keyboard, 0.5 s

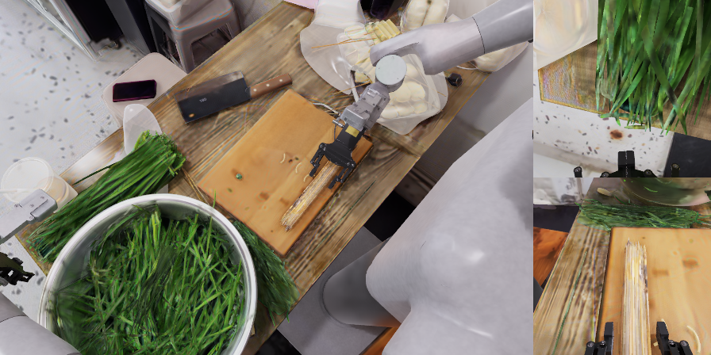R 125 707 295, -51 50 -70, -81 0 59, 43. L -500 685 100, -23 96 17, 78 29 -56, 0. Camera 751, 0 92 38, 100 0 0

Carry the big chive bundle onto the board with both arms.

R> a34 r61 w10 i4 q1 j2 x17
